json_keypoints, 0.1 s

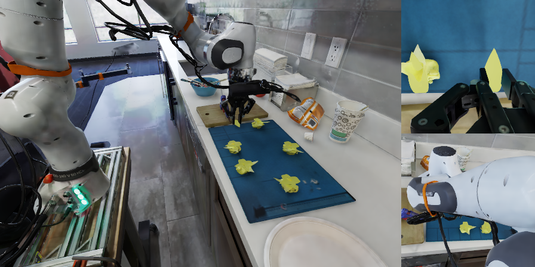R 571 110 51, 0 -2 -100, -100 6 0, 24. Camera 289 -535 451, 17 82 -55, 97 -22 -4
{"arm": {"points": [570.7, 112.0, 171.5, 592.8, 108.7, 51.5, 548.9, 111.5, 51.4]}}

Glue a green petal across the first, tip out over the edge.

{"arm": {"points": [583.0, 112.0, 190.6, 592.4, 110.0, 70.5, 572.7, 114.9, 70.6]}}
